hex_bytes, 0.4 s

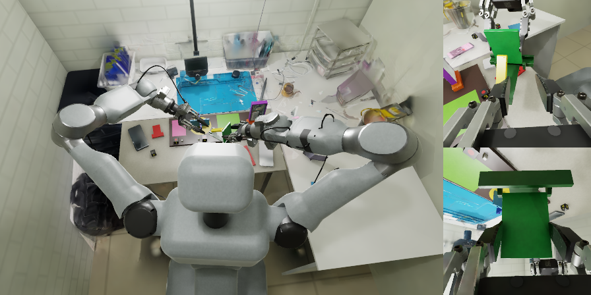R 36 938 619, -60 68 41, -57 0 -82, 60. L -62 930 629, 81 50 -30, -36 3 -93, 33. Camera 1140, 1 87 50, 100 -1 0

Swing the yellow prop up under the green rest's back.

85D50BA57B8C7C2B2DCF382C86C73A8EF6A5826A84
